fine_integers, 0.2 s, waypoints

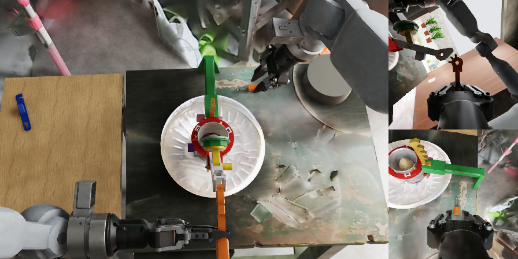R 665 -32 28, 3 37 -93, 98 18 11, 27. L 278 29 197, 10 -99 0, -43 -5 90, 12. Camera 92 60 959, 43 4 -90, 8 -100 0
66495,-3212,2769,-18293,-22390,-4635,2687,27756,2893,19656,15669,-2736,4308,1187

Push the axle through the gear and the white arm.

66410,-2992,2274,-18251,-22427,-4621,2720,27764,2892,19663,15677,-2724,4301,0
